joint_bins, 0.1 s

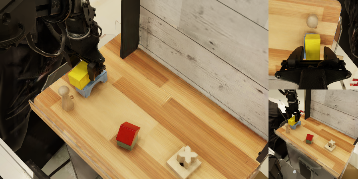R joints 32 16 21 1 52 24, 270 170 59, 0 0 -100, -13 99 0, 45. Camera 36 -185 591, 41 39 -83, 69 -72 0

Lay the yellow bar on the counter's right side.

128 129 128 128 128 128 5
